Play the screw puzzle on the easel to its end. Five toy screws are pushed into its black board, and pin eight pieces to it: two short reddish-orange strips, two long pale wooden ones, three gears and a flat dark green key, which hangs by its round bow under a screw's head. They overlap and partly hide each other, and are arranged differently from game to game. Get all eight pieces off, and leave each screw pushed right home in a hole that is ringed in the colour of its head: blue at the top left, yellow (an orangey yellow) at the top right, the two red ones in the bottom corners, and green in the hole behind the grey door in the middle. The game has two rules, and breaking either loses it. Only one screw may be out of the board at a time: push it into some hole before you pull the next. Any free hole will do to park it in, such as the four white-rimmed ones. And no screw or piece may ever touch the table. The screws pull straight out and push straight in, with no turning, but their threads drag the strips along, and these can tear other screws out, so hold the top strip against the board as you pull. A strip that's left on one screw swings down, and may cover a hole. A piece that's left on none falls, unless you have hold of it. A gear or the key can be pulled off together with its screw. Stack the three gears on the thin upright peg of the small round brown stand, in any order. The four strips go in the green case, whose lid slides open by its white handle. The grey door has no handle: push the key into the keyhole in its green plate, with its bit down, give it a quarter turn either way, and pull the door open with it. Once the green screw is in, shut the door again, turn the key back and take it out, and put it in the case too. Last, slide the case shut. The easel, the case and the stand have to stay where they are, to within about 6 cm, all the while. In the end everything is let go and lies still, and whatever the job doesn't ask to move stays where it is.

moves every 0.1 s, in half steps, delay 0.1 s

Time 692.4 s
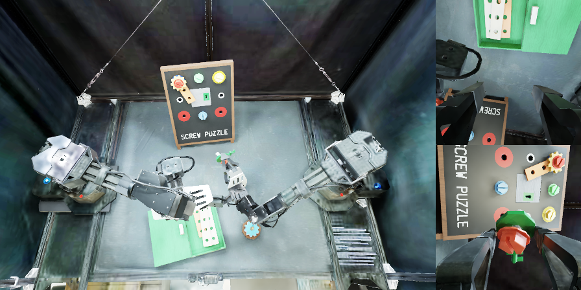C564 R503694331454512588492401509039 L477680290496597524405504469050

L534482568477494492500
L538488568475494491500
L543492568475492489500
L546502566476492490500
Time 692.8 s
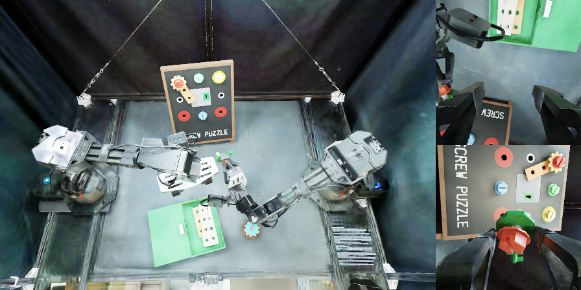C564 R503694331454512588492401509039 L481677302499599511407503464051

L551512566477494492500
L555520565478494494500
L544522546484496495500
L545524548484494495505
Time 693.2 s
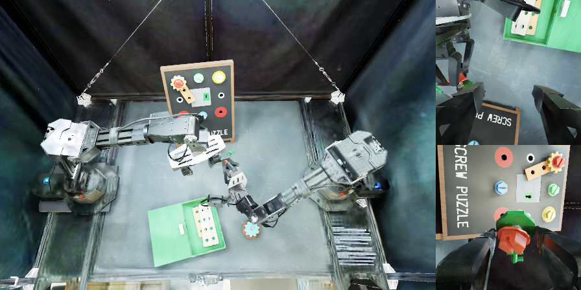C564 R503694331454512588492401509039 L487678314503600498409502459051

L549522551480496493505
L553524566477494492500
L541518553484494495500
L538522543485494494500
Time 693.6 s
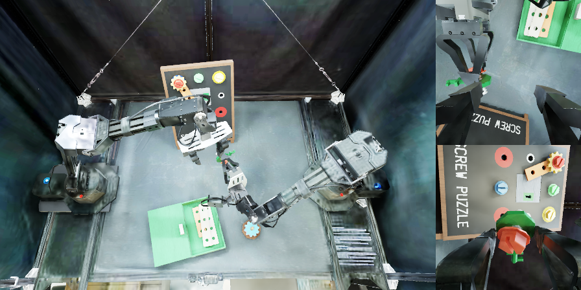C564 R503694331454512588492401509039 L494680324507599487410501456055

L539528533485496494500
L538532531484498495500
L532528537485496494500
L524520526491498496500
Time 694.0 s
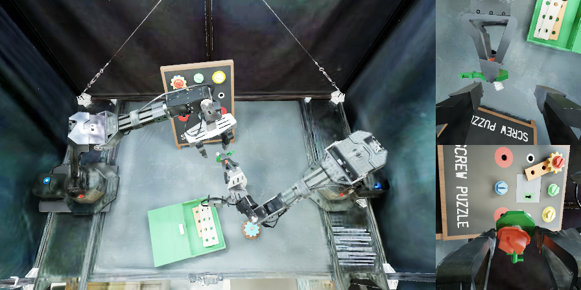C564 R503694331453512588492401509039 L498683330510597480412499453055

L522520515494500497500
L519524510494500497500
L520526507492500498500
L516528512493498499500
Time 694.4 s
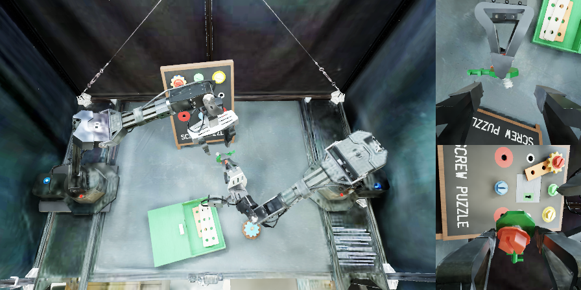C564 R503694331453512588492401509039 L500685333513596476412500452055

L513532511494498501500
L512532509494498501500
L509528504
L508522502
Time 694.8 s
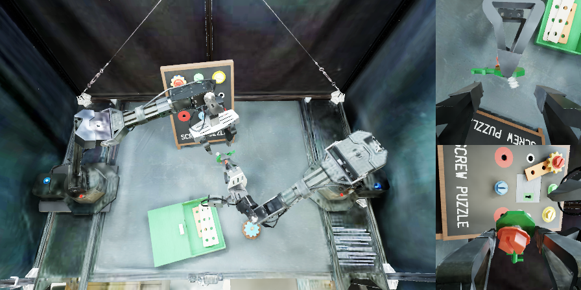C564 R503694331453512588492401509039 L501687334514596474413499451055

L507518501496500497500
L506518499
L504512500
L504502503
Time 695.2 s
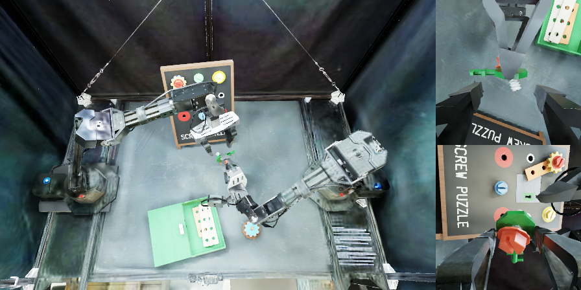C564 R503694331453512588492401509039 L501690334513595473413498451055

L504502500500500500500
L503500501
L504500500
L507500501
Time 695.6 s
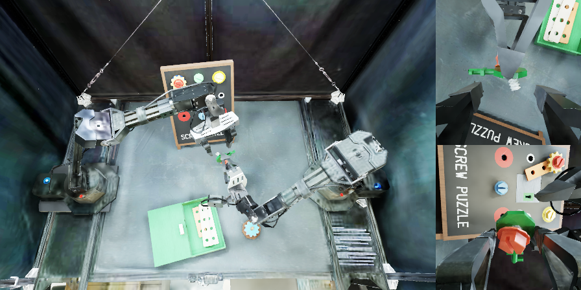C564 R503694331453512588492401509039 L501690334513595473413498451055

L509500500
L509500500
L509498500
L510500497
L508498498
L509500500
L509498500
L509500500
L509500500
L509498500
L509500500
L509500500
L510498501
L509498500
L511500499
L509502500
L509500500
L509500500
L509500500
L509502500
L509500500
L509500500
L506506499504496500492
L505510497510492501492
L504514495511492503487
L503514489508496502492
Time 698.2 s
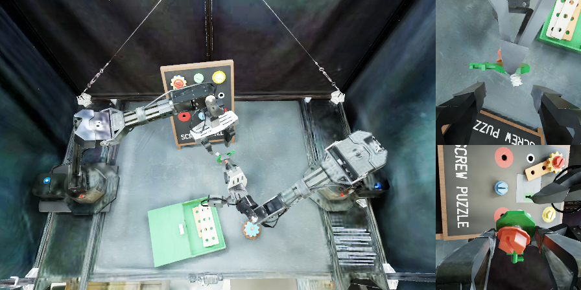C564 R503694331453512588492401509039 L501691335512597477415498448047

L503514489505496502495
L504514491503498501495
L505514493
L506514490
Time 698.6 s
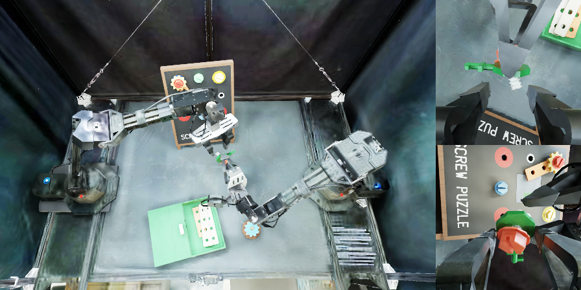C564 R503694331453512588492401509039 L500694335511597480416499446038

L508516489
L506518490
L507516492
L506512490499502498495
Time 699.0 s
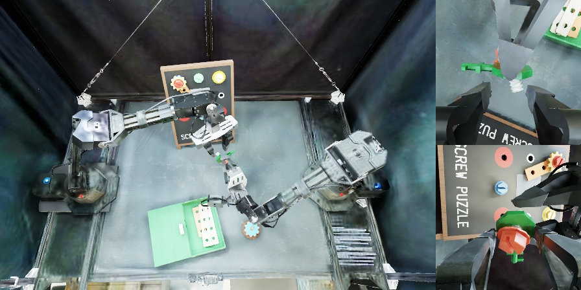C564 R503694331453512588492401509039 L500697335511598481416498446037

L506508490501502497495
L506504490501502497472
L506500490499504498475
L504500491499504498479
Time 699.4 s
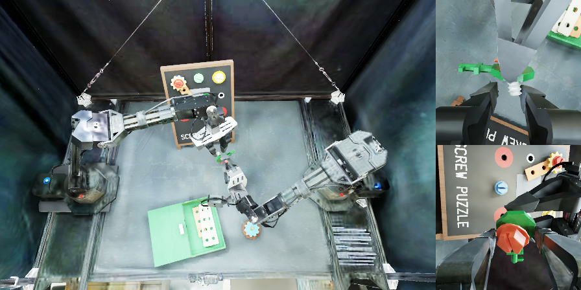C564 R503694331454512588492401509039 L500698335511598481416498445015

L506500490499502498492
L507500492499502498493
L506500490499502498494
L506500490499502498494
L505500493
L505500493
L506500490
L507500492
L506500490
L505498493
L505500493
L505498493
L507498492
L506500490
L507498492
L507500492
L507500492
L506498490
L505502493
L507500492
L505500493
L505498493
L506498490
L506498490
L505502493
L506500490
L506500490
L507500492
L504500491
L506500490
L505502493
L507498492
